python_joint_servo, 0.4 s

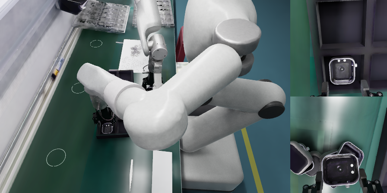R joints 99 -1 -123 -111 105 59 -18, 219 17 80, 7 -7 -100, 98 21 5, 52. L joints -84 43 111 -93 -29 50 -48, 400 217 65, 0 -1 -100, -99 -15 0, 48. Camera 199 689 818, 5 -64 -77, -100 -8 0
right.servo_j([1.725, -0.019, -2.148, -1.931, 1.837, 1.026, -0.316])
right.gripper.move(0.052)
left.servo_j([-1.470, 0.755, 1.935, -1.627, -0.510, 0.880, -0.837])
left.gripper.move(0.048)

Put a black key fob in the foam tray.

right.servo_j([1.859, 0.098, -2.152, -2.070, 1.968, 0.947, -0.400])
right.gripper.move(0.038)
left.servo_j([-1.474, 0.753, 1.935, -1.626, -0.510, 0.885, -0.840])
left.gripper.move(0.047)
